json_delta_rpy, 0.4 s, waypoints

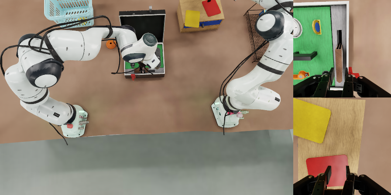R 726 -455 181, -4 -1 -100, 99 14 -4, 37. L 262 37 142, 1 16 -99, -100 3 0, 28. Camera -156 16 1217, 20 0 -98, -6 -100 -1

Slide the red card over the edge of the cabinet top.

{"right": {"position": {"x": 19.7, "y": -13.2, "z": -2.9}, "rotation": {"roll": 0.0, "pitch": 0.4, "yaw": 4.4}, "grip": 0.40}, "left": {"position": {"x": 0.3, "y": 0.2, "z": 0.2}, "rotation": {"roll": 0.0, "pitch": -0.1, "yaw": 0.0}}}
